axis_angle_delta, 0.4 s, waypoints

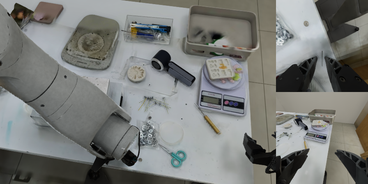R 353 -306 101, 78 22 -59, 25 -97 -4, 79. L 263 114 13, 6 12 -99, -91 41 -1, 21. Camera 89 -2 770, 46 8 -89, 17 -99 0

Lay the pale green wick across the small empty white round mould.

left position: 0.0 0.0 0.0; rotation: 0.02 0.64 0.76 0.1; gripper: 0.0
